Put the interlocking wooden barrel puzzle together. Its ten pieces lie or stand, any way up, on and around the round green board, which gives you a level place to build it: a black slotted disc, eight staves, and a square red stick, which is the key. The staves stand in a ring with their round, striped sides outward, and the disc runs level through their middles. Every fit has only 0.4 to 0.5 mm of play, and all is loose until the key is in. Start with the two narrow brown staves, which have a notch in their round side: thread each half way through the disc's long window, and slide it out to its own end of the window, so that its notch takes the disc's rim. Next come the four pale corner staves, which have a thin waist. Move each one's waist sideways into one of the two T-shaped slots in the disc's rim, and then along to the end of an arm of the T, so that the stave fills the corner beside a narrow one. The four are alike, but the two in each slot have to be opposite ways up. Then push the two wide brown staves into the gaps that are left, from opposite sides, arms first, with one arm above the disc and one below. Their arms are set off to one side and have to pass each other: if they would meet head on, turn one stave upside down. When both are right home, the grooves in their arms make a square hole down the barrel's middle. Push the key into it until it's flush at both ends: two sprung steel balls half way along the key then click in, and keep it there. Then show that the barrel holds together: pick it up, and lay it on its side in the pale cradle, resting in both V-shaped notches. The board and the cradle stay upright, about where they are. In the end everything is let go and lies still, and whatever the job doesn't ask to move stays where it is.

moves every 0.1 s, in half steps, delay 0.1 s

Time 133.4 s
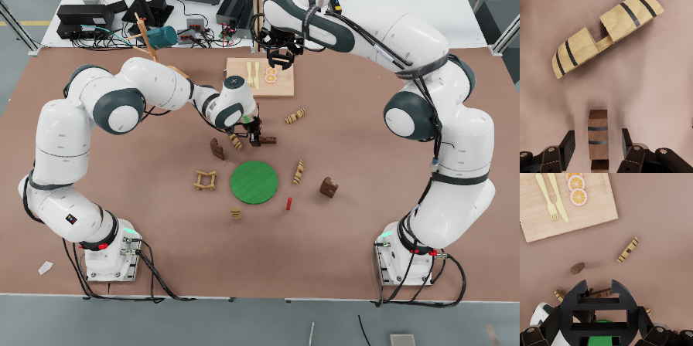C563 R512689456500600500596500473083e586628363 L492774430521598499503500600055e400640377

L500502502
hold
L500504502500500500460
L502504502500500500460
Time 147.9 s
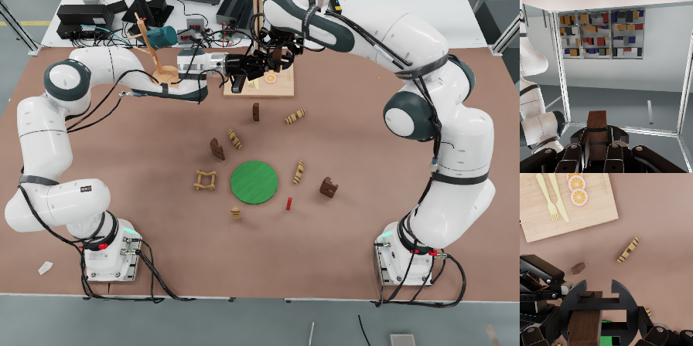C563 R512689456500600500596500473083e586628364 L510692456595479476524500597021e356666406

L488498502
L490496502
L486496504
L484496504
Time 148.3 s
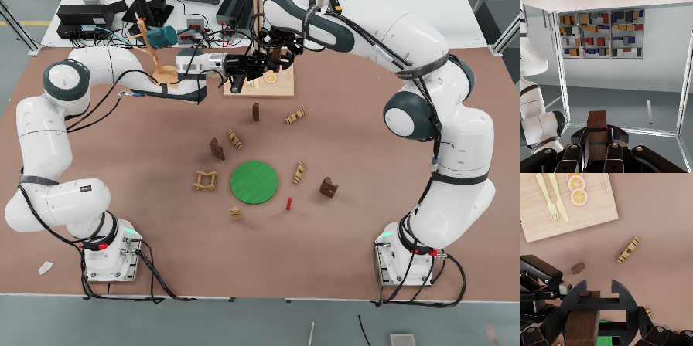C563 R512689456500600500596500473083e586628364 L509693456595479477524500597021e355666406

L480496505
L478496507
L476496507
R504500498 L476496507
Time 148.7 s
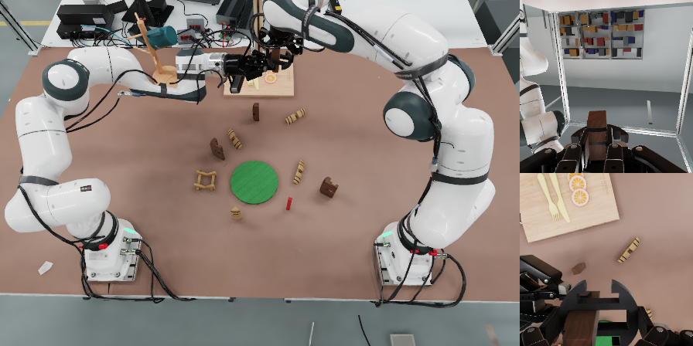C563 R511689457500600501596500473083e586628364 L509692456595479477524500597021e355666406

R504500498 L478496507
R506500498 L480496507
R506500498 L480496507
R506500500 L482496506
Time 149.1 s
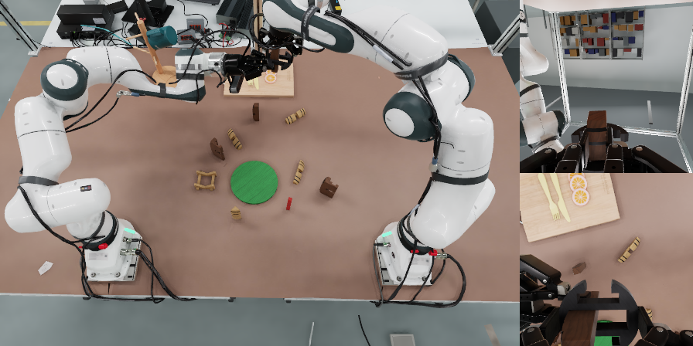C563 R511689456500600501596500474083e586628363 L508692456595479476524500597021e354665406

R506498500 L484498506
L492498502
R504498496
R504498496
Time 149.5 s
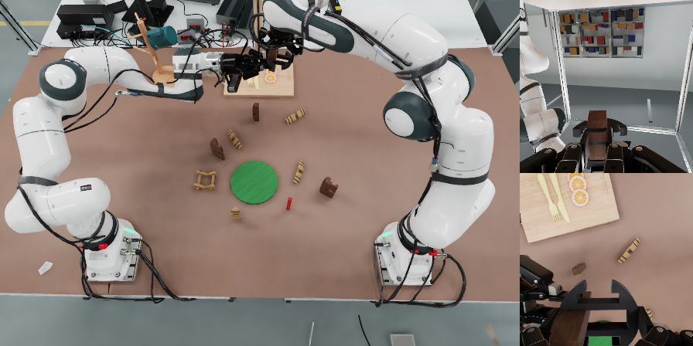C563 R511689457500600501596500473083e586628364 L506692457595478476524500597021e353666406

R504498496
R504498498
R504498498
R504498500
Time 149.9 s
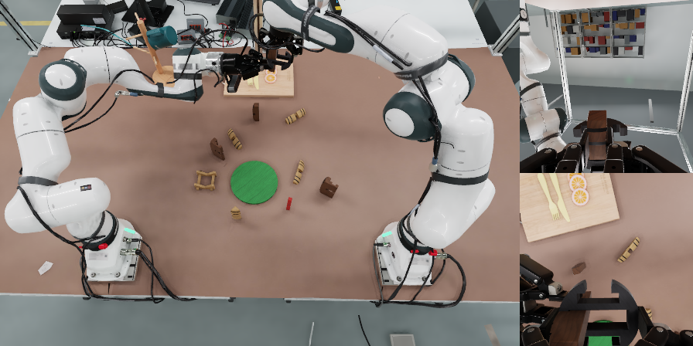C563 R511689456500600501596500474083e586628363 L506692457595478476525500597021e353666406

R504500500
R506500500
R504500500
R504500500
R504500500
R504500500 L502500502
R504500500 L500500502
R504500500
R504500502 L500500502500500500514
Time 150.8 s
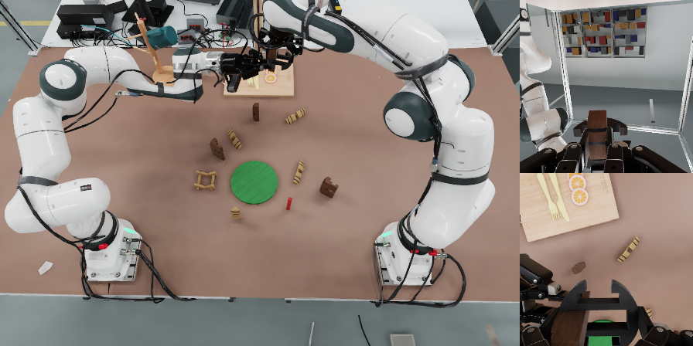C563 R511689456500600500596500473084e586628363 L506692457594478475525500597021e353666406

R504500502 L500500502500500500512
L500500502500500500512
L500502500500500500506
R484496506 L502506492
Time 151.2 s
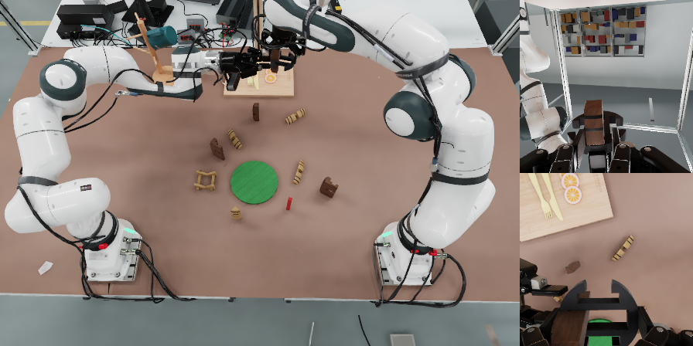C563 R514689456502600498596498472084e587628364 L505691458594478476525499597033e353666406

R478496503504496504490 L502510486
R476496503504496504490 L494512486
R480498503504496504490 L486514488
R486500502 L472514493
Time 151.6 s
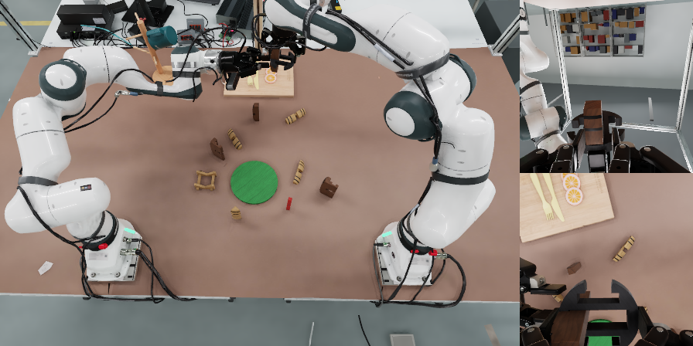C563 R513689456501600499596499473084e587628364 L504691459594478476525499597033e352666406

R492500502 L462516495
L448520495
L438522496
L436536494500500508500
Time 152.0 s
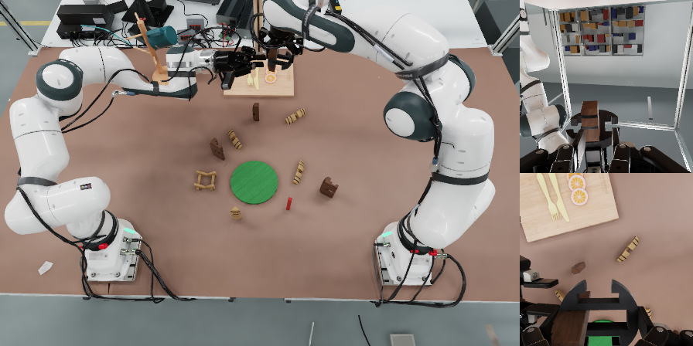C563 R511688456500600500596500473084e586628363 L497693462594477476524499597033e349666405

L438548492500500512500
L454570485503496520500
L467586479503496524500
L481588474505494526500
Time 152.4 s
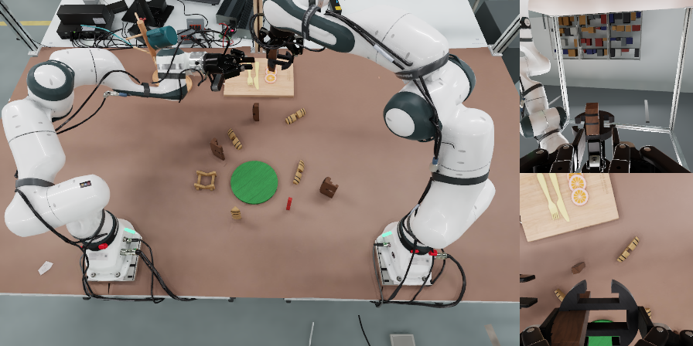C563 R511689456500600500596500474084e586628363 L488699464595480478523501597033e344666405

L489596476507492530500
L493600476509490532500
L491602478511490534500
L489606478511490534517e510462488
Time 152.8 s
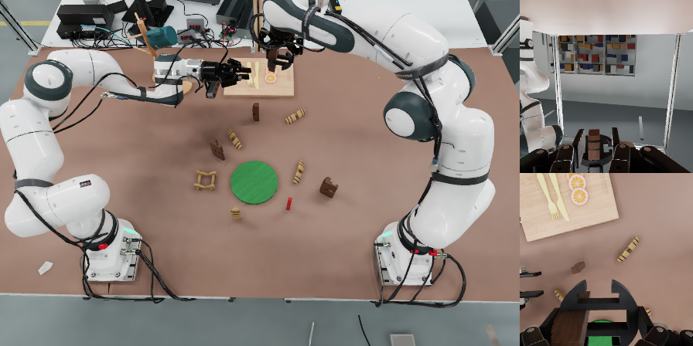C563 R511689456500600500596500474083e586628363 L486712464598491481519504598033e342664404

L487608478513490534517
L489608478513490534516
L491608480511490534500
L493606480511490534500
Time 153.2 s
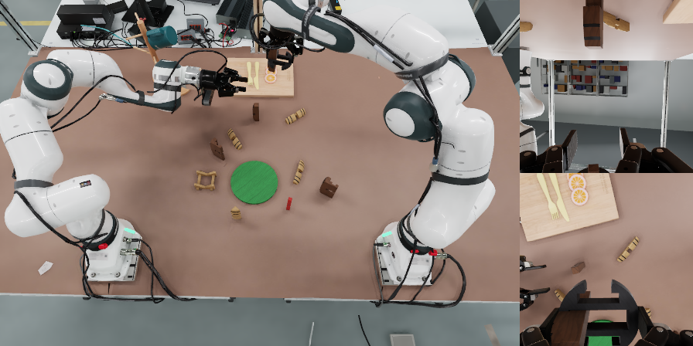C563 R511689456500600500596500474083e586628363 L482727464599505486514504599050e343662403

L495604480511490534500
L499574480511494526500
L499566480509494524500
L498560482509494522500
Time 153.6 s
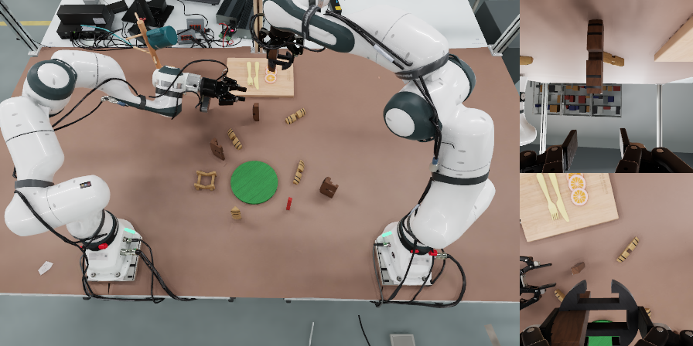C563 R512689456500600500596500474083e586628363 L481740463598519490509504599050e345662403

L496562484509494522500
L498558482509494520500
L500550482508496518500
L501542480508496514500
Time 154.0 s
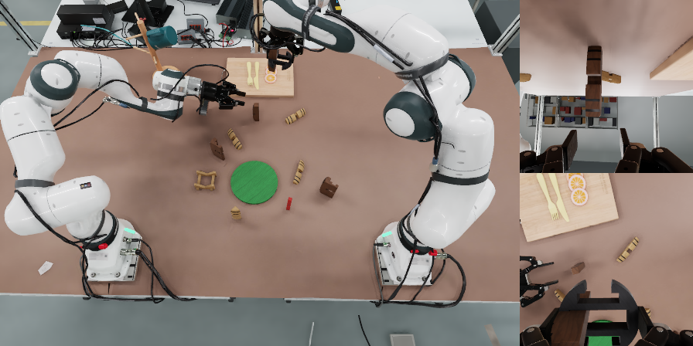C563 R512689456500600500596500474083e586628363 L479748464596526493506504600050e346662404

L501534480508496512500
L502532482506496512500
L502532482506496512500
L502532482506498512500
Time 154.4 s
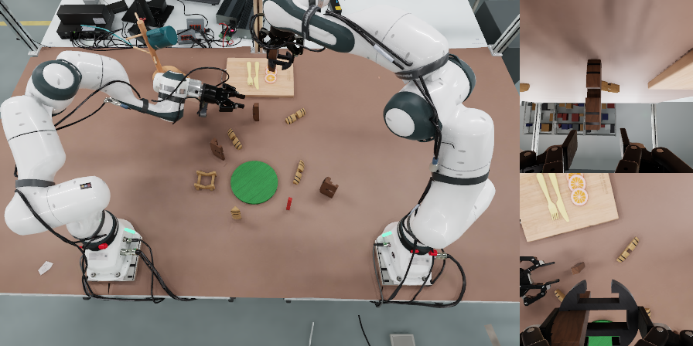C563 R512689456500600500596500474083e586628363 L479751464595529495505503600050e347662404

L503532480506498512500
L503526480506498510500
L506520482506498508500
L506514482506498506500
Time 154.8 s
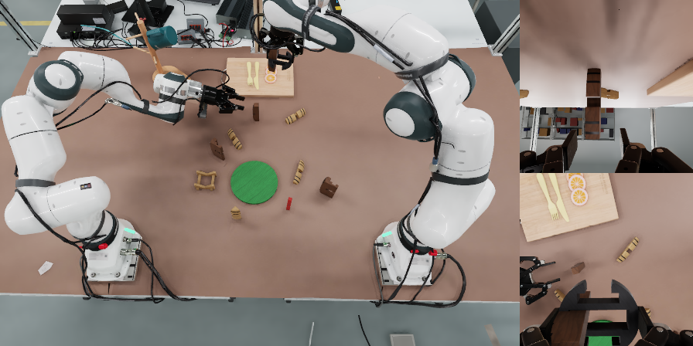C563 R512689456500600500596500474083e586628363 L478754464595532495504503600050e348662404

L506512482506498506500
L506512482506498506500
L505512480506500506500
L505510480504500506500
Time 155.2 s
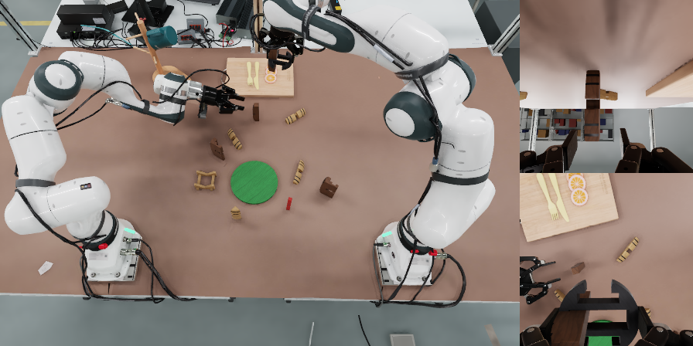C563 R512689456500600500596500474083e586628363 L478755463595532496503501600050e348662404

L504504486
L500500494
hold
L496498502
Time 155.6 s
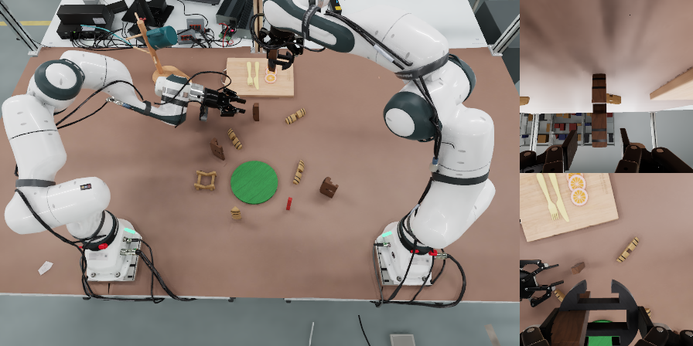C563 R512689456500600500596500474083e586628363 L479755461594534497503500600050e349660403

hold
hold
hold
hold
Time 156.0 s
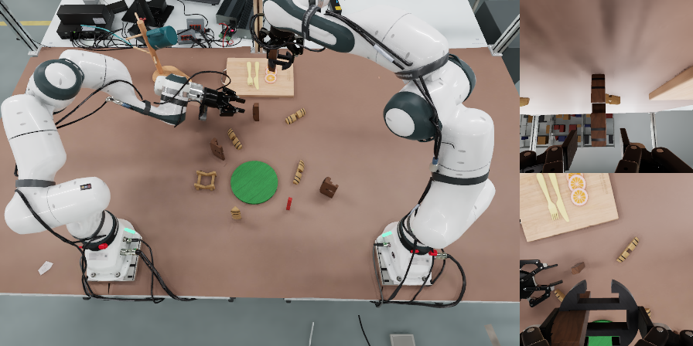C563 R512689456500600500596500474083e586628363 L479755461594535497503500600050e349660403

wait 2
L506500500
L510500500
L518504500
L526506497
L532510499
L536512503
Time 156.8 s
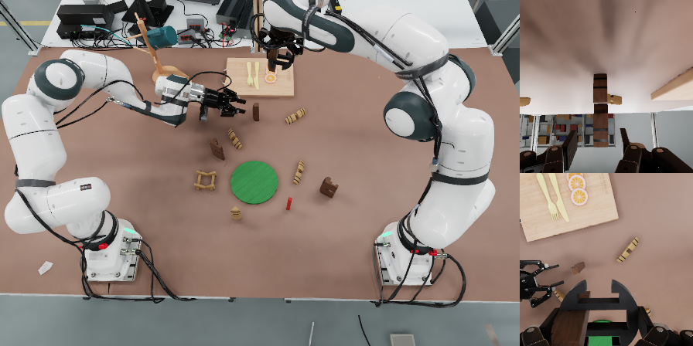C563 R512689456500600500596500474083e586628363 L480755460594535496504500600050e350660403

L538516507
L540518513
L540520515
L538520517500494498500
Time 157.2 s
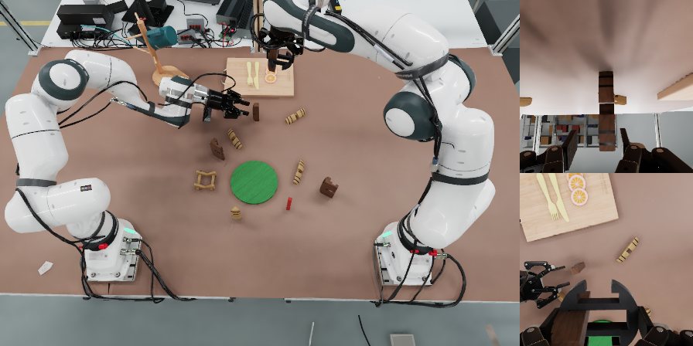C563 R512689456500600500596500474083e586628363 L484756458593535495505500600050e353661404

L533518519500494498500
L531516519500494496500
L528514517
L528514517
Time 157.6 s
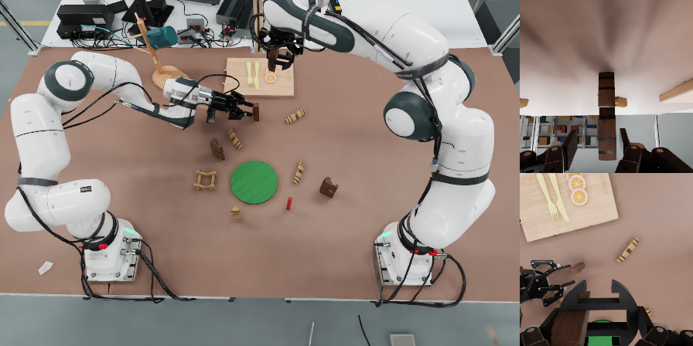C563 R512689456500600500596500474083e586628363 L488758458593536496504501600050e355663405

L526514517
L526512517
L522510517
L519508520
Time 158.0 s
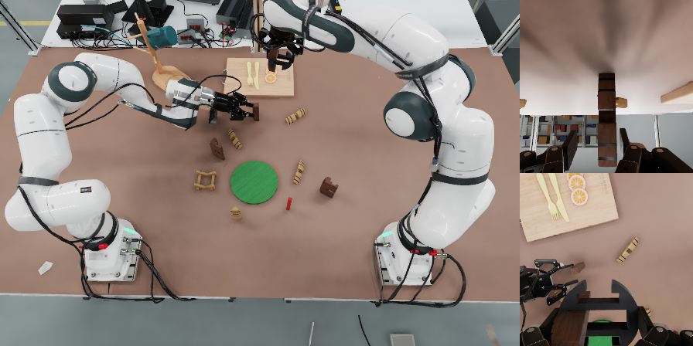C563 R512689456500600500596500474083e586628363 L490758458594535496504501600050e356664405

L515508520
L512506518
L510508518
L512508516
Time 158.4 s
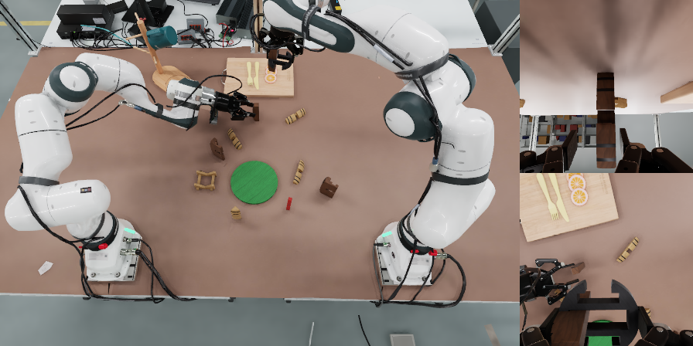C563 R512689456500600500596500474083e586628363 L490759458594535496504501600050e356665405

L512506514
L510504510
L506502506
hold
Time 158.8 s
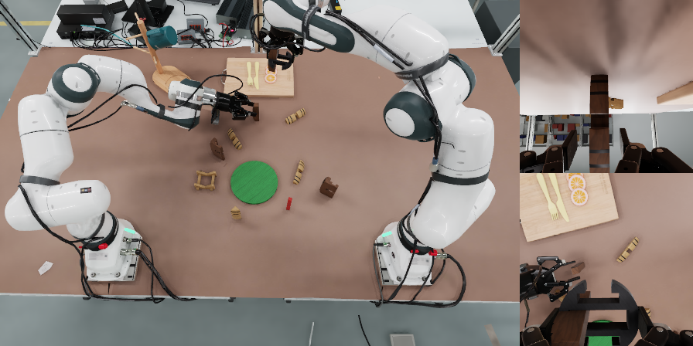C563 R512689456500600500596500474083e586628363 L491760460594534498502501600050e357667406

hold
L498496498
L498496498
L496496496
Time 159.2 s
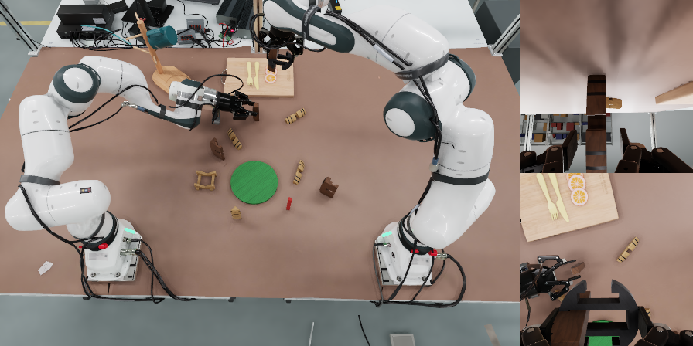C563 R512689456500600500596500474083e586628363 L492760460594533498502501600050e357668406

L496498496
L496498496
L496498496
L496498496
L496498496
L496498496
L496498496
L496498496
L496500496
L496500496500502502460
L496502496500502502460
L496502496500500502460
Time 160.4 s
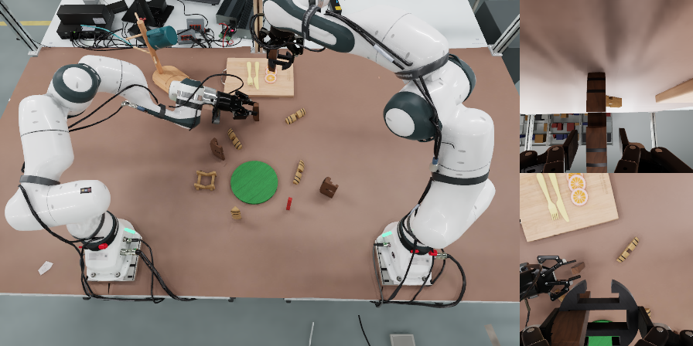C563 R512689456500600500596500474083e586628363 L492759460594534498502500600040e357667406

L496504498500500502468
L496504498500500500479
L498504500500500500479
L498504500500500500479
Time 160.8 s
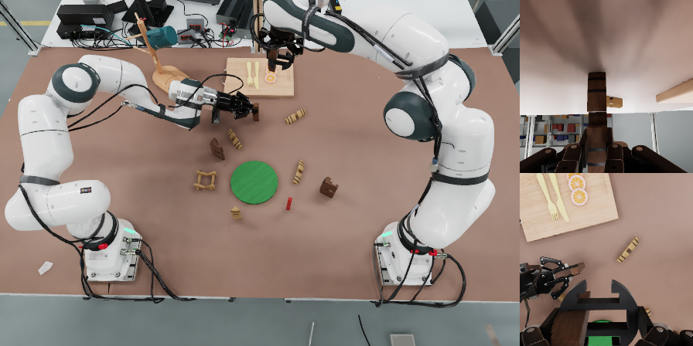C563 R512689456500600500596500474083e586628363 L492759460594534498502500600021e357667406

L498504500
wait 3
L498496500
L498488500
L498474500502500502490
L500460500504502504490
L502460498514504510490
L506462498524504515490
L508472494535506521490
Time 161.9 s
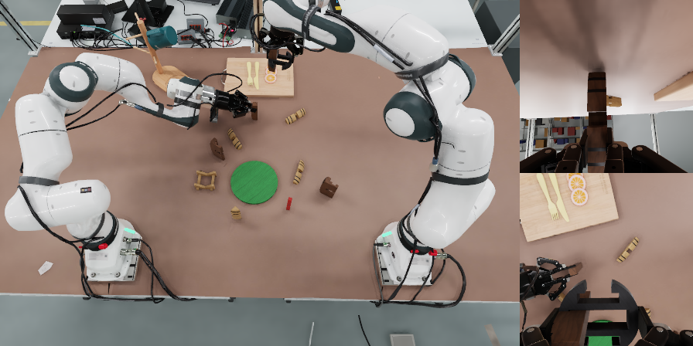C563 R512689456500600500596500474083e586628363 L490757461593538499503495600021e357663405

L512482492541510525490
L514490490543512527490
L516494492543514529490
L516496494543516529490
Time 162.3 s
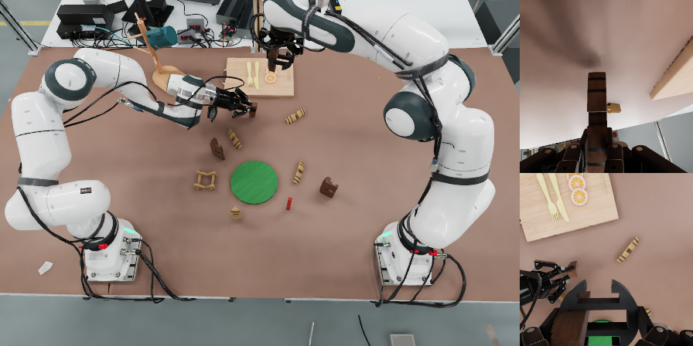C563 R512689456500600500596500474083e586628363 L489757460587550504508477597021e360657403

L514496496543516529490
L512496498543518531490
L512496498541518531490
L512494498541520533490
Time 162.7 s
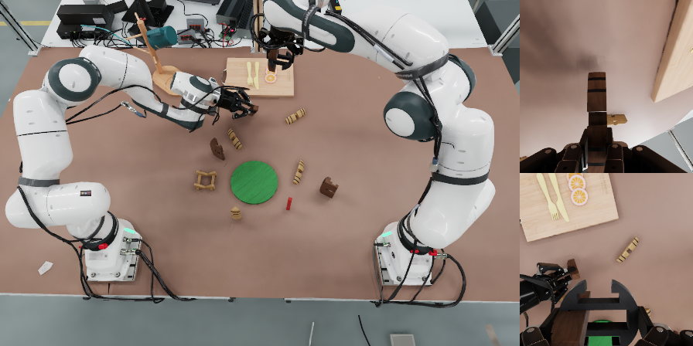C563 R512689456500600500596500474083e586628363 L489759459579561509520460589021e367652399

L512492498539520533490
L514492498539522533490
L514490498537520533490
L516490496533520533490
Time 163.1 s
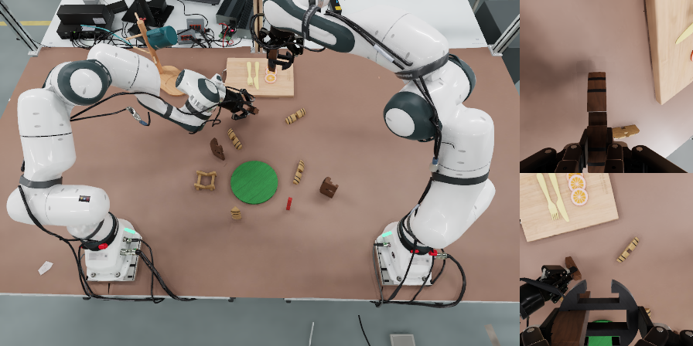C563 R512689456500600500596500474083e586628363 L489761459568572514538449577021e377646394

L516490496531520533490
L516488494531522533490
L518488492529522533490
L518490490527524533490
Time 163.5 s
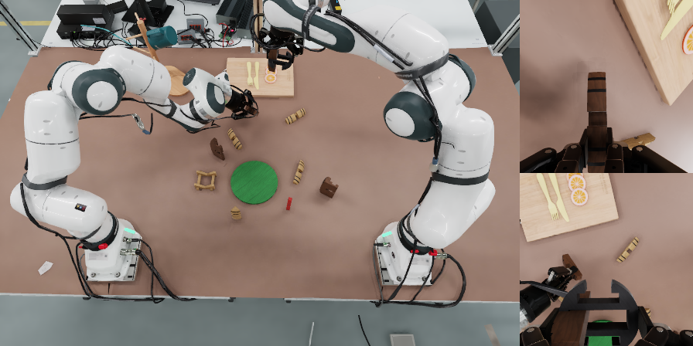C563 R512689456500600500596500474083e586628363 L488762459558579519553445565021e387642387

L520492485525526535490
L520494483521528535490
L520494483519528536490
L520496483517528536490
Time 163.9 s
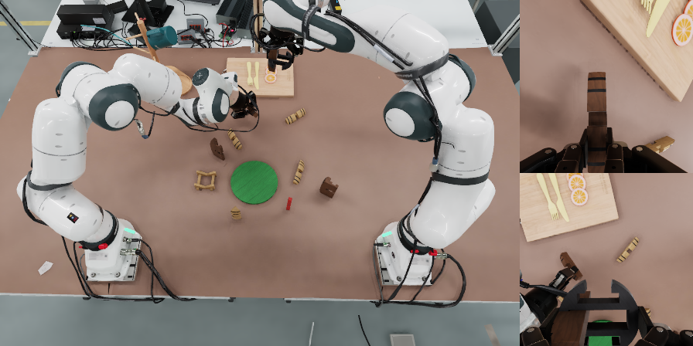C563 R512689456500600500596500474083e586628363 L487763459543586525572450547021e399639376

L522496483517528538490
L524498485517530538490
L528498487515530538490
L530498489513528536490
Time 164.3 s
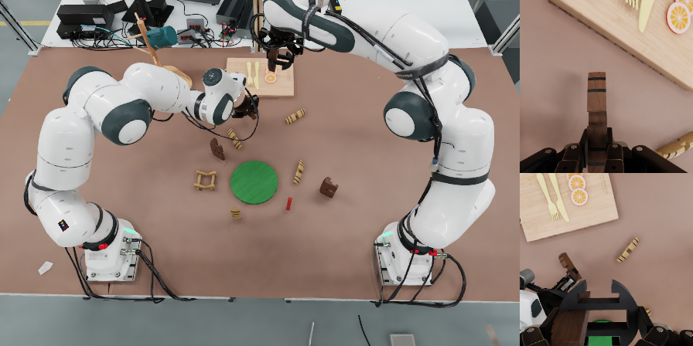C563 R512689456500600500596500474083e586628363 L486763458532591528585460534021e406638369

L532500493513528534490
L532504497513526534490
L534508499511524532490
L536510501511522532490
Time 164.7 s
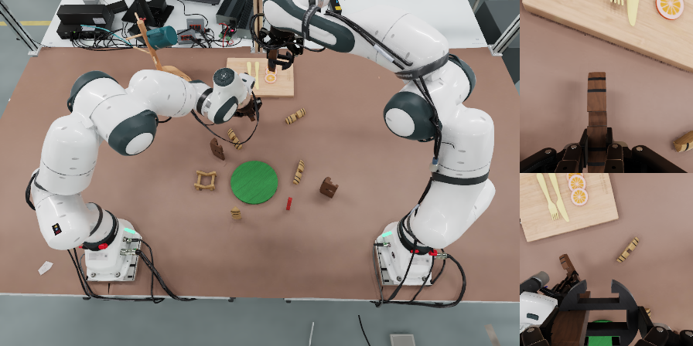C563 R512689456500600500596500474083e586628363 L485763456519594530595475519021e411638363

L536508501509522530490
L536506501509520528490
L536504501509520526490
L536504501509520524490
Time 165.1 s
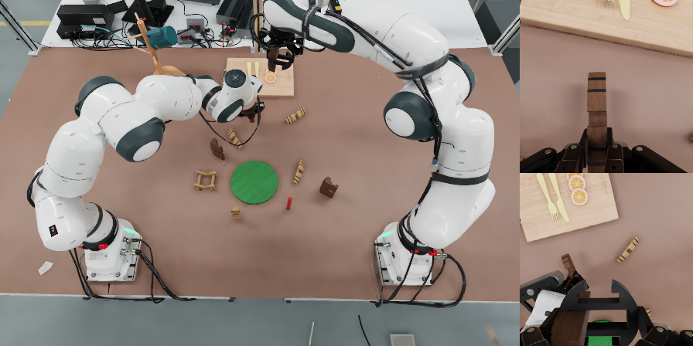C563 R512689456500600500596500474083e586628363 L485764456510595531598486510021e414640361

L534504501509520524490
L534510501507518522490
L534516501507516520490
L534522501506512514490
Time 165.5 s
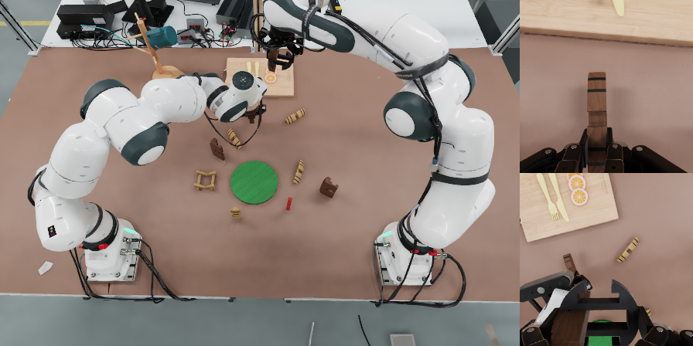C563 R512689456500600500596500474083e586628363 L485766456503595532600495504021e416643360

L534522503506510512490
L534522501506508508490
L534518503506508508490
L536510501506508506490
